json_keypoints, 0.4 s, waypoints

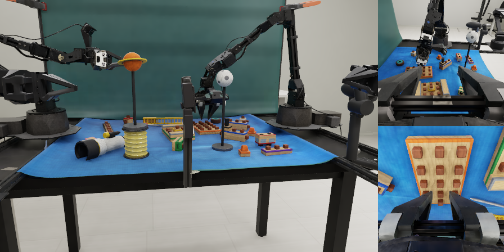R 113 -125 60, 25 4 -97, -13 99 1, 24. L -1 185 287, 0 -100 -5, -100 -1 4, 56. Camera -979 107 274, 96 -14 -22, -15 -99 0
{"right": {"points": [82.8, -130.4, 175.7, 116.0, -147.0, 59.5, 110.2, -103.8, 59.9]}, "left": {"points": [-1.2, 305.3, 292.7, -39.0, 185.2, 288.5, 37.4, 185.6, 285.0]}}

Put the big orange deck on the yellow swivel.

{"right": {"points": [90.6, -129.5, 144.7, 123.8, -146.2, 28.6, 118.1, -103.9, 28.7]}, "left": {"points": [-1.1, 305.3, 292.7, -38.9, 185.2, 288.6, 37.4, 185.6, 285.2]}}
